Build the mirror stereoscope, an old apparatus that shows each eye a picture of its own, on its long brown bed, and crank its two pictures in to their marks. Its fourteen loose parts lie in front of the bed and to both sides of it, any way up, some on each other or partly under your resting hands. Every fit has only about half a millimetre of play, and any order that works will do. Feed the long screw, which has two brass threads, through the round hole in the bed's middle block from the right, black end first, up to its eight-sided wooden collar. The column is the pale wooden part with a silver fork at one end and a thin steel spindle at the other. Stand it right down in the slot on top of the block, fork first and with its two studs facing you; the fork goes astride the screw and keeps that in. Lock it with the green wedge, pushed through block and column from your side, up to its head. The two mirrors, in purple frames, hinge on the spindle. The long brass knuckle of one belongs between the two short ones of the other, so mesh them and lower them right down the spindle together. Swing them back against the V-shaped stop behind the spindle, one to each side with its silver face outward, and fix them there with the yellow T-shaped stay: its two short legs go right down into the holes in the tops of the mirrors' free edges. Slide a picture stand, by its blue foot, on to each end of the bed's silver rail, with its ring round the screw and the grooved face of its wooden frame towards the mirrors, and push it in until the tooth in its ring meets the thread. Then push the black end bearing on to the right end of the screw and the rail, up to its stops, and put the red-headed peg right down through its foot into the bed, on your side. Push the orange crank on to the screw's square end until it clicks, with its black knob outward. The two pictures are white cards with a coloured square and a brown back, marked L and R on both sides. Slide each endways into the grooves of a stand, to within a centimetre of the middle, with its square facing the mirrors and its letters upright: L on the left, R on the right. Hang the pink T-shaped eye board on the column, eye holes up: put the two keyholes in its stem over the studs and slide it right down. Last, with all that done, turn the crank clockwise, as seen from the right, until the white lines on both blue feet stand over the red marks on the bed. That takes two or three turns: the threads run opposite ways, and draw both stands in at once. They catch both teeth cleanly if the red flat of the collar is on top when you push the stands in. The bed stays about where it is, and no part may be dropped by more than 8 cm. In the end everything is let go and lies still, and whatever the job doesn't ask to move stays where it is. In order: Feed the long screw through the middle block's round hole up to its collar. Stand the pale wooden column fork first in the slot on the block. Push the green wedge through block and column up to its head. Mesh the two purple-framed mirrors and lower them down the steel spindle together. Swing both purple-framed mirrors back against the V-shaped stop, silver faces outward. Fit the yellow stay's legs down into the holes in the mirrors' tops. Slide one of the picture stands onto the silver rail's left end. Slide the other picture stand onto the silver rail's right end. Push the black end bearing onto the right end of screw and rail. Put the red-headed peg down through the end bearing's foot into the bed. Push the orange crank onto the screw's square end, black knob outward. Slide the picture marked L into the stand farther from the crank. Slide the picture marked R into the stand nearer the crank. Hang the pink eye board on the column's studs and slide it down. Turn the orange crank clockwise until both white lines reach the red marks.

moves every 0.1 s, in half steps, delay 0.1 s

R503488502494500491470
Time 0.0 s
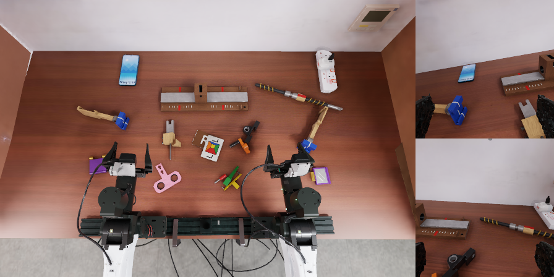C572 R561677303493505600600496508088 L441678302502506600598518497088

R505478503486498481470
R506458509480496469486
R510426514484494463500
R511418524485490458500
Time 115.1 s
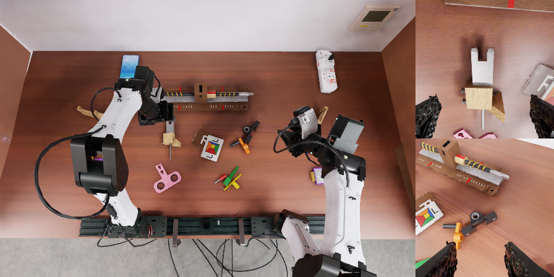C572 R562676316455564563585508552038 L460707333524597503597476507076

L501506503
hold
hold
L501498503
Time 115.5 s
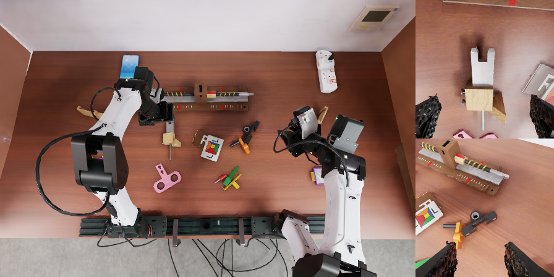C572 R562676316455564563585508552038 L460708333526597501596474506076

L501498503
L498498503
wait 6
L514506507494504501500
L527514513488510499500
L528536509477512499500
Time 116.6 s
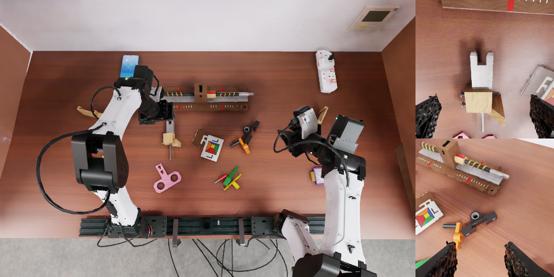C572 R562676316455564563585508552038 L460708335526597502596474506076

L526552501469514499500
L526554501477512499500
L526548501487508498500
L525536488491504499500
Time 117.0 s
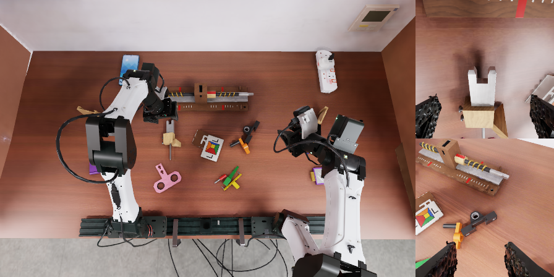C572 R562676316455564563585508552038 L461716338526596488597474506076

L523528480493502500500
L519528475493500500500
L516532465487500501500
L513526466487500501500
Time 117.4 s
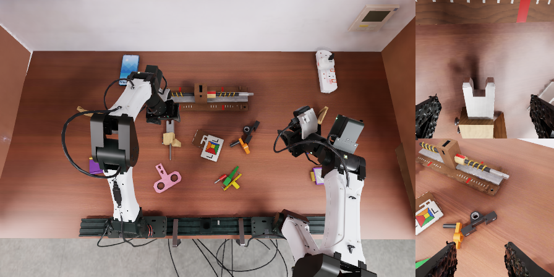C572 R562676316455564563585508552038 L463720338526596487596474505076

L514526471489498502500
L517530471490498501500
L516526472490498501500
L509522472488500499500
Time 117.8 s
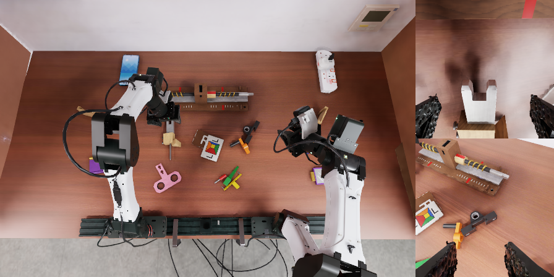C572 R562676316455564563585508552038 L463721337526596487596474505076

L501516477490500501500
L498516477490500501500
L500514478492500502500
L503514478492500502500
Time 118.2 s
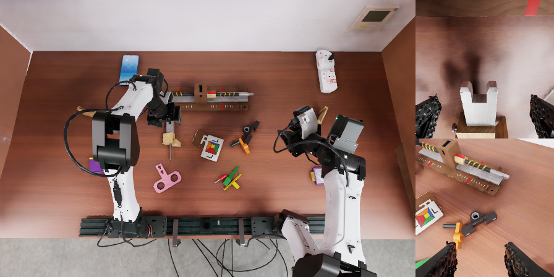C572 R562676316455564563585508552038 L463722337526595486596474505076

L503514478492500502500
L503514478492500502500
L503514478492500502500
L502512482493500500500
L501508488
L500504493
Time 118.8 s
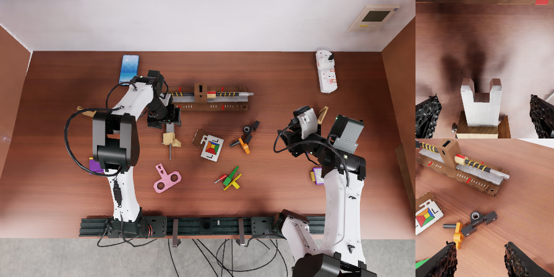C572 R561676316455564563585508552038 L463723335526595484597474506076

L502502494
hold
hold
hold
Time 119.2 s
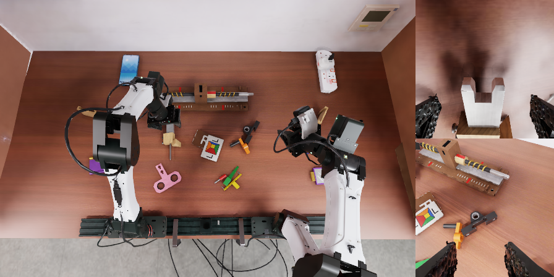C572 R561676316455564563585508552038 L463724334526595483597475506076

hold
L500498500500500500460
L500498500500500500460
L501498503500500500460
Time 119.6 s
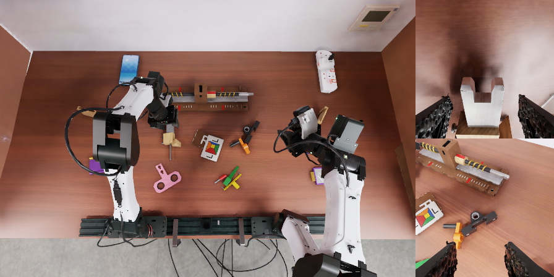C572 R561676316455564563585508552038 L463724334526595483596474506046

L501498503500500500462
L501498503500500500470
L501498503500500500471
L501498503500500500471
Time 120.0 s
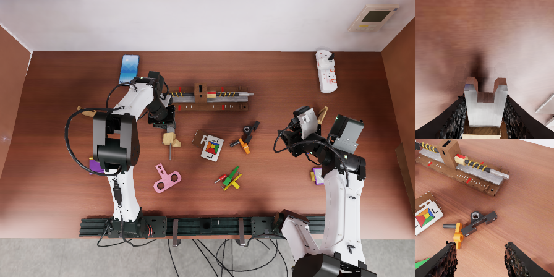C572 R561676316455564563585508552038 L463724334526595483596474506030

L501454510506500502490
L499410519513500502490
L501410517510500499490
L499420512507500500490
L501440510510500499490
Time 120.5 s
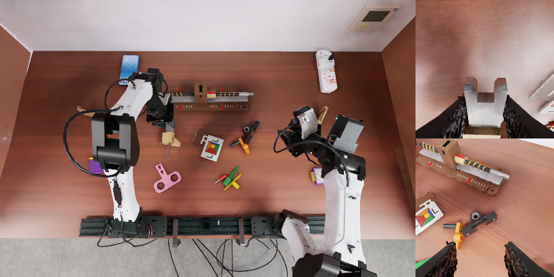C572 R561676316455564563585508552038 L463718333526594478597475507030

L501454513513500499490
L502458516513500499490
L502458516513500499490
L502460516514500500490
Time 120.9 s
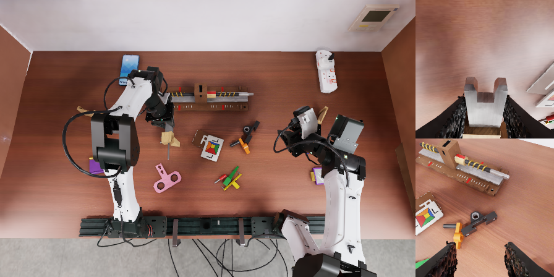C572 R561676316455564563585508552038 L463717332526594477597475508030

L502462516514500500490
L501464513513500499490
L501474510510500499490
L500490507
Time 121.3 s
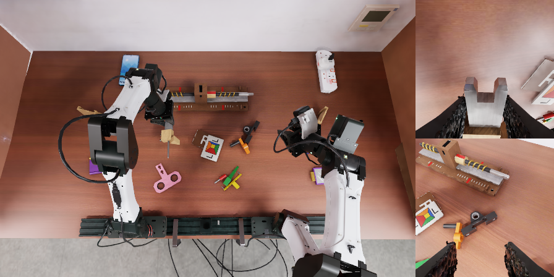C572 R561676316455564563585508552038 L463712333526595481597475506030

hold
hold
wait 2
L511498498499490497490
L524494497497480493490
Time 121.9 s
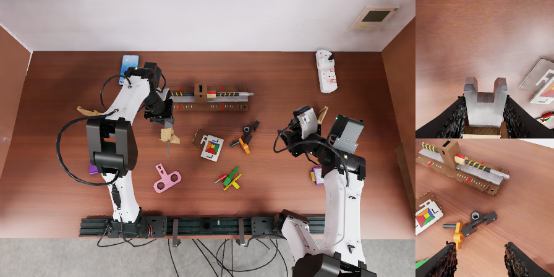C572 R561676316455564563585508552038 L463711334526595483596474506030

L535480502499468487490
L544466503498458482490
L547454502498454477490
L547450502495450475490
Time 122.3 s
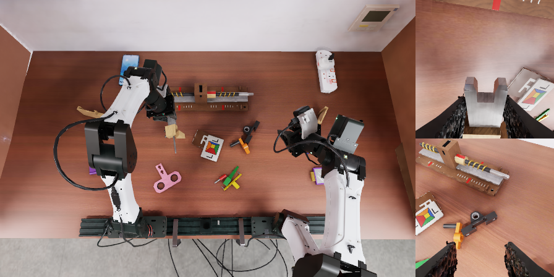C572 R561676316455564563585508552038 L467707337532594491593470520030

R473508511502498494533 L545448501493452474490
R447516522503496488533 L544448503493456471490
R447520518501498488516 L536460497491466474490
R452518518503508488500 L533464493489470476490
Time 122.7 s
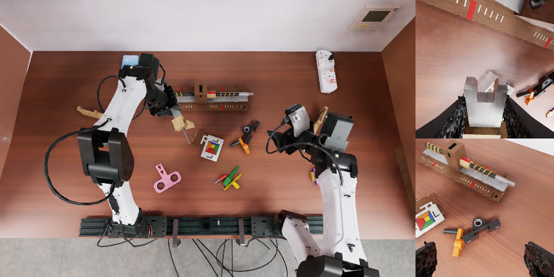C572 R555677318454563563582503557070 L472698341543590503583459539030

R449512526509514487500 L532464495489470476490
R440510525512518486500 L533460498491470474490
R441504520514524493500 L536456493489470473490
R445496518517530499500 L538456490486470471490
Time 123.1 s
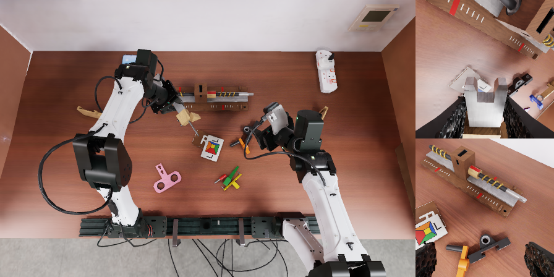C572 R542679322455560567580494559071 L475691343551586510571452551030

R455490513517532504500 L536462486486474471490
R458484505516532508500 L536462486484476470490
R455478499517530514500 L536460483482476469490
R451472494519528518500 L536458483482478469490
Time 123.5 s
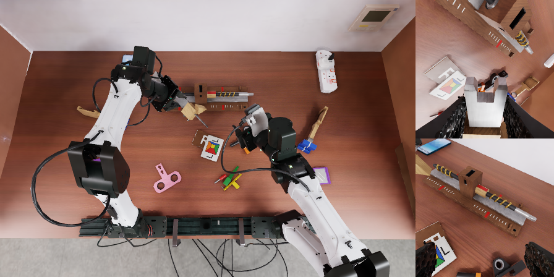C572 R528677323457550575583490554071 L479683343559579516557446562030

R454468486518526527500 L539450481480476465490
R457464481518526531500 L541442479478476461490
R478470486511526527500 L536456478479480467490
R481466492512526529500 L537450474476482464490
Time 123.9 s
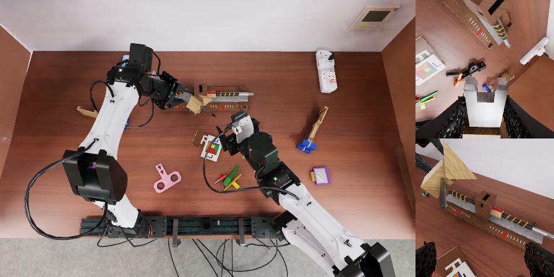C572 R516672319455535582587496550071 L483674343567571522540441570030

R479458496516528537500 L539444471473480461490
R472454498518526541500 L542432466470480456490
R478464504514528541500 L541422460465482452490
R485470512512530539500 L537430460465486455490
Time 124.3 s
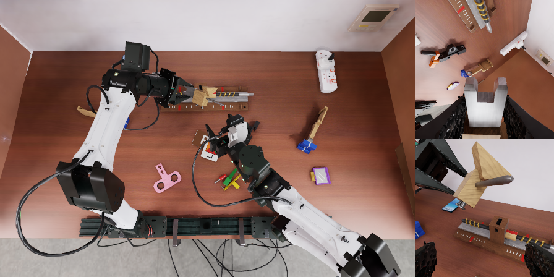C572 R508663317454515587589509545071 L488663342575560526521441578030

R489468512511530541500 L533444462466490461490
R496472509508528542500 L526474469473496472490
R500474507505526542500 L518496476478500483490
R503478502504524544500 L513510484483502489490
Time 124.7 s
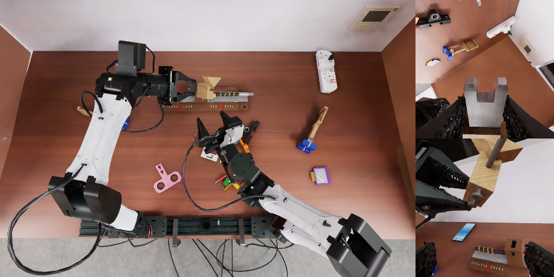C572 R502655318460496591588527540071 L491652338583550526506446584030

R504480498503522545500 L511512488488504492490
R507484497502520547500 L511514488492504494490
R508490496500520546500 L509514489492506494490
R510496507497516534500 L508510491495504497490
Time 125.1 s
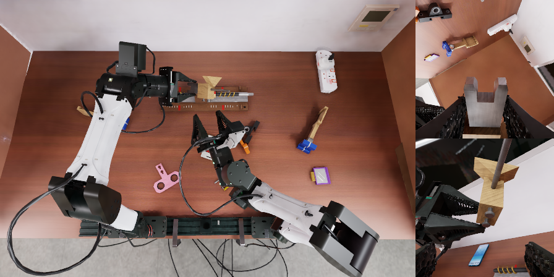C572 R500650317468480593580547537071 L492653337584549525504450586030

R510502514496514521500 L506504494
R510492521497512515500 L502506497
R507486522498510513500
R503478524500508514500
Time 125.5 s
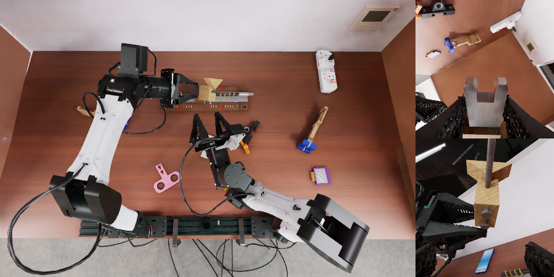C572 R500651317473479594577554534071 L492653336585548523505451587030

R505474525502510516500
R506476521501510513500
R507478514502508511500
R510476514502508508500
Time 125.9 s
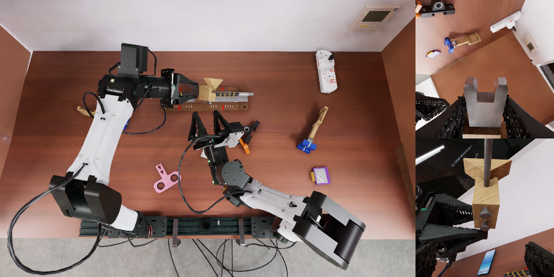C572 R499651319474479594575557533071 L493653336585548522505451587030

R508478513502508508500
R508478513503508507500
R508486510501506506500
R506494506
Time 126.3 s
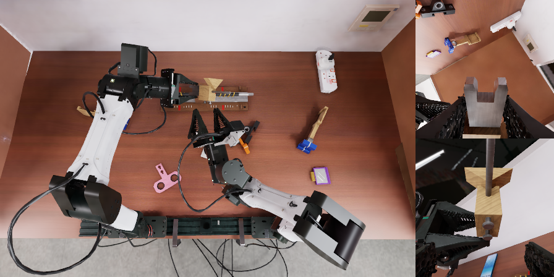C572 R500649320476478595574559532071 L493653336585548522505451587030

R502496504
hold
hold
hold
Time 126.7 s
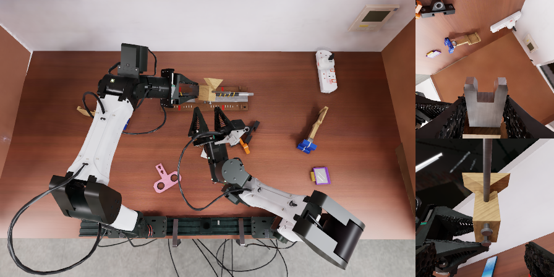C572 R501648320478477595574560531071 L493653336585548522505451587030

hold
R501498520
R503496536498500499500
R499496533
R489494524
R484494521501492498500
